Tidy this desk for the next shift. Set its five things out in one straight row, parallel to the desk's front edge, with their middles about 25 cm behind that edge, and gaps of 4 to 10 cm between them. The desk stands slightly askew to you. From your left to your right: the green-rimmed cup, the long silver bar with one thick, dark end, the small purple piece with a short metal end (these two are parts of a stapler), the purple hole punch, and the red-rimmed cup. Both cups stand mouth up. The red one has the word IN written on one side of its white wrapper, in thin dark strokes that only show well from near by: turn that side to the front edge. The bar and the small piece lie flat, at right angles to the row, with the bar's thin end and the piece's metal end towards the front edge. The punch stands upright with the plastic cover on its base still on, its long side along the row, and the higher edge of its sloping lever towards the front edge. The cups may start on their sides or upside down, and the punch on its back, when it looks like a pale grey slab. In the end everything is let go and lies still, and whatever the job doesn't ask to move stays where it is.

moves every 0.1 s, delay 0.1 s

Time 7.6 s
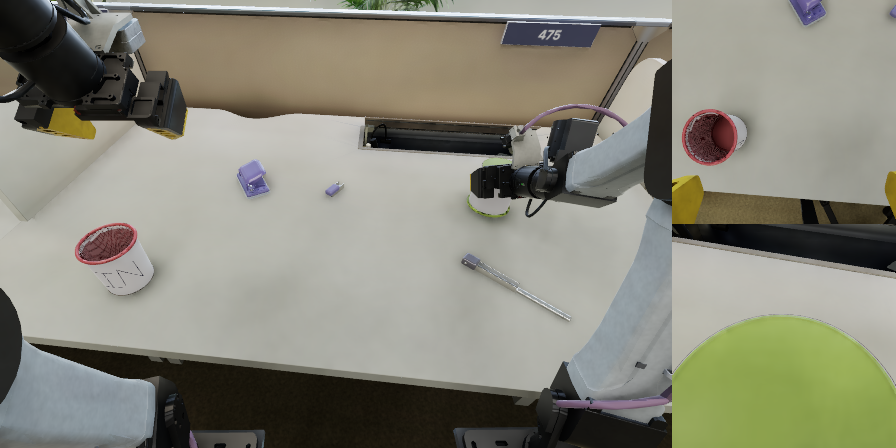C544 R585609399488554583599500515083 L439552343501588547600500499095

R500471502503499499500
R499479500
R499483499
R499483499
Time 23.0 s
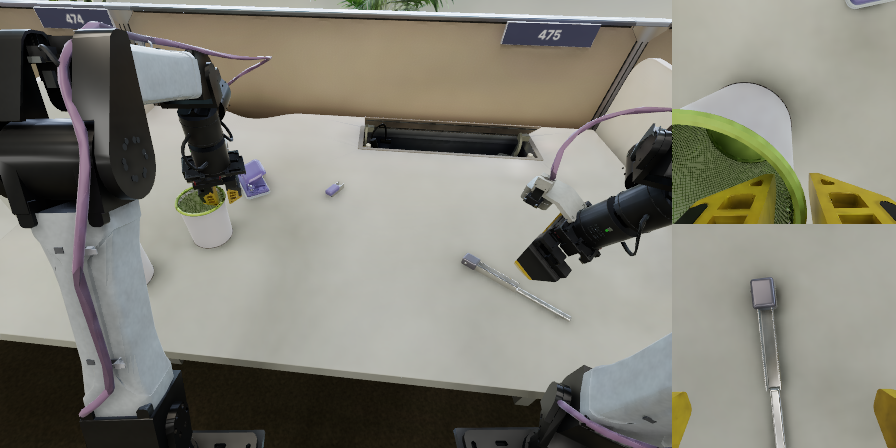C544 R580606343466587535575502566094 L445608375495599509595502532031

L501495505
L501495506
L501495506
L501483501
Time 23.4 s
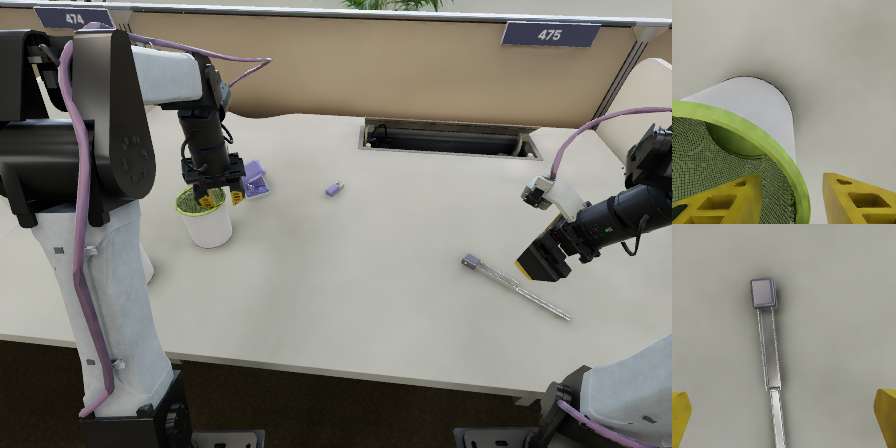C544 R580606343466587535575502566094 L445608376495599510595502532031

L501472495500500499500
L505463494498499498500
L508458495498498496500
L511458530511494493540
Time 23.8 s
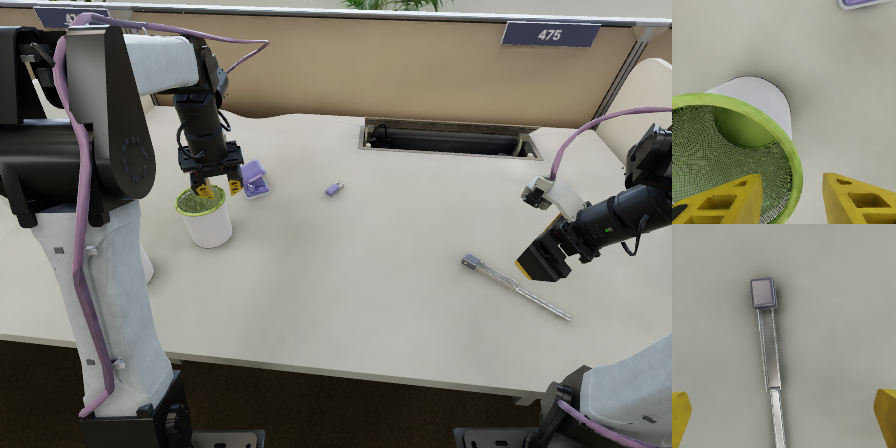C544 R580606343466587535575503566094 L446600376496599510595501532031

L513464561521490491540
L513496577523487491527
L511528582522487492508
L510548565515489493500
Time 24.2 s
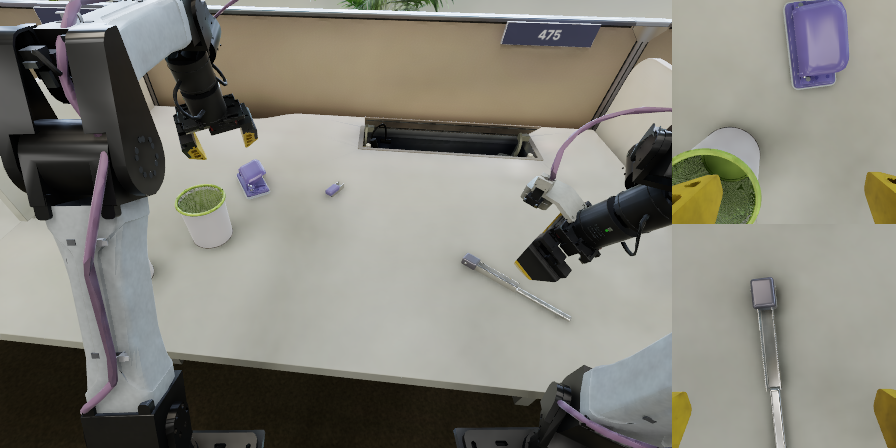C544 R580606343466587535575503566094 L447591395499595532591487540078

L509549554513491494500
L508532535509494496500
L507517523507497497500
L507507515506498498500
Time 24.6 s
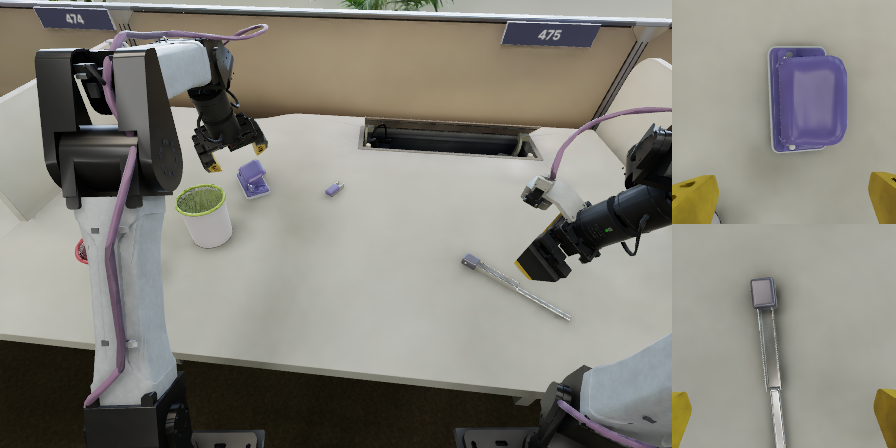C544 R580606343466587535575503566094 L447603406500593538587481545078

L507506510504499498500
L507507507
L507507505
L507508504
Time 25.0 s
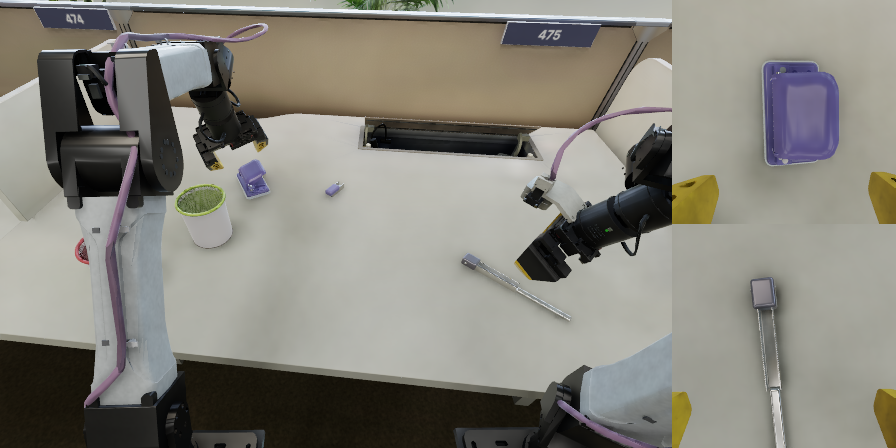C544 R580606343466587535575503566094 L447603407500591540587480545078

L507508504
L506507503
L505506502
L503504501
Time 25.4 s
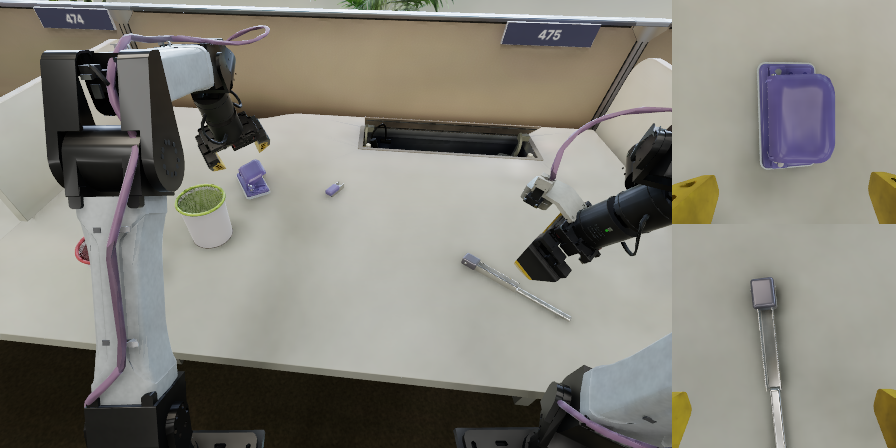C544 R580606343466587535575503566094 L449603408501591542587478545078

L501504500
L500502500
hold
hold
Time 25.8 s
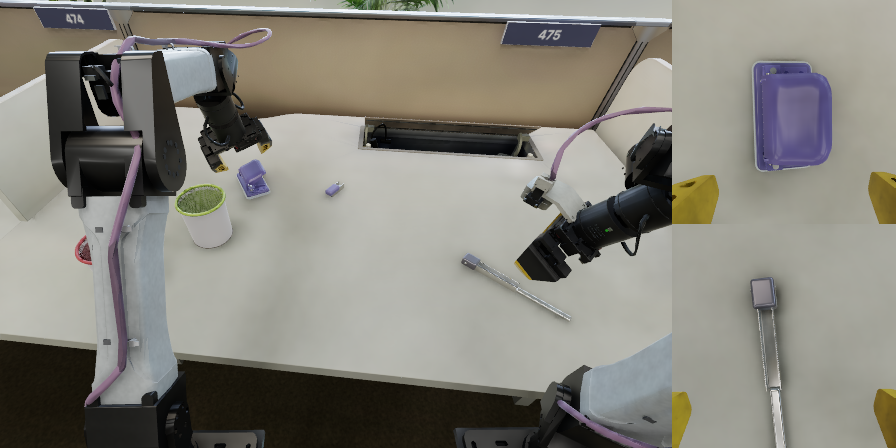C544 R580606343466587535575503566094 L449605409501591541587478545078

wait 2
L500501508502500501500
L500502516504500502500
L502513523504500502500
L503521527504501502500
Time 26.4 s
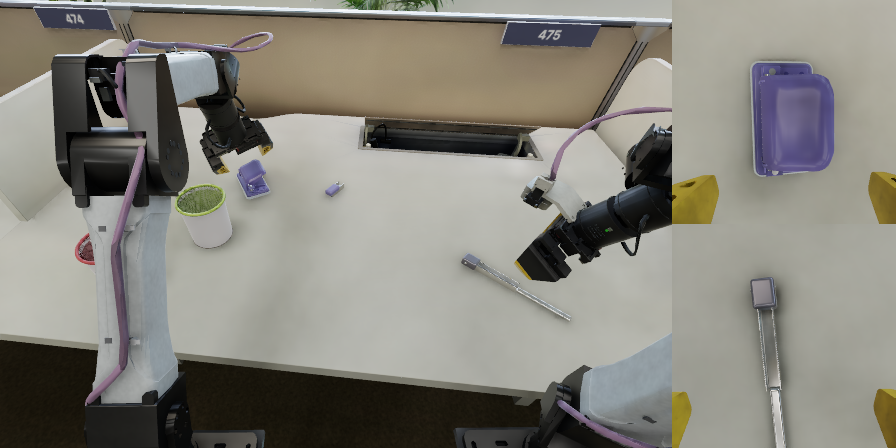C544 R580606343466587535575503566094 L449607410501591541587478545078

L502525524503500501500
L499526519
L498521513502499501500
L498516510501500501500
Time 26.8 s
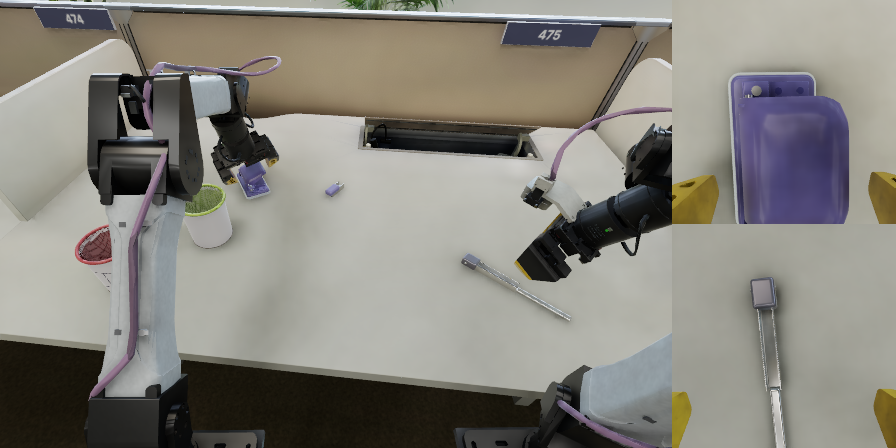C544 R580606343466587535575503566094 L451620415502592540587479544078

L497508507
L497503506
L497496506
L498492506503499501500
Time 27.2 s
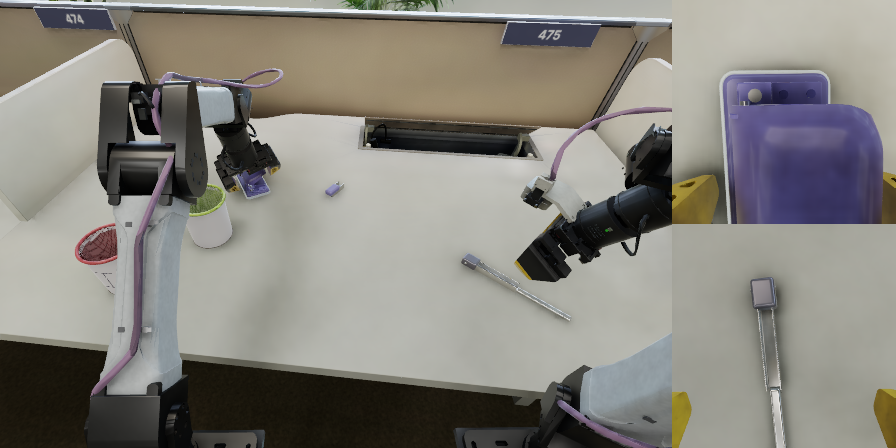C544 R580606343466587535575503566094 L451624415502592538587480545078

L498493506503499501495
L497493506503499501495
L497493506503500501489
L498493505502500501489
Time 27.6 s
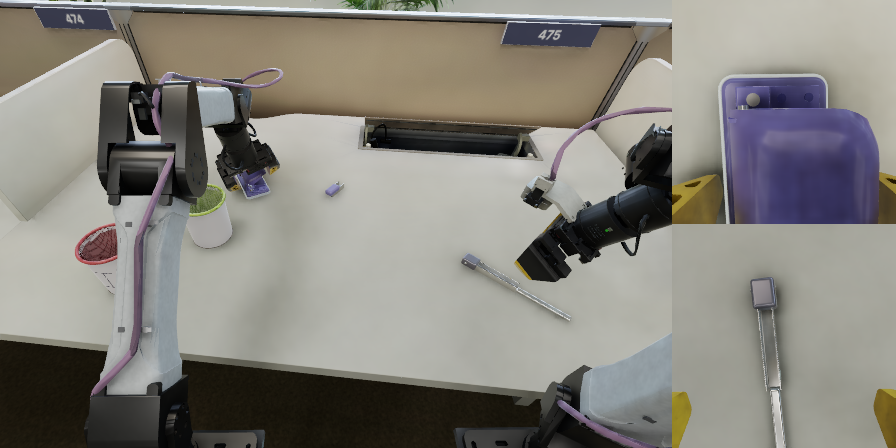C544 R580606343466587535575503566094 L450623416501592539587480545070

L498494504502500501489
L498495503501500501489
L498499500500500501489
L498500499500500501489
